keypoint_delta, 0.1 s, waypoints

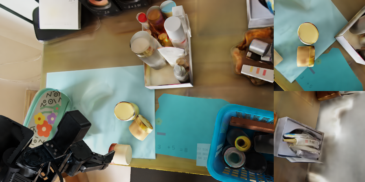R 153 528 172, -19 56 81, 97 0 23, 107. L -302 545 -58, 20 95 22, 74 0 -68, 91. Camera 691, -34 93 11, 94 35 0

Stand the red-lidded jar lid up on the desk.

L479517487504494497537495508
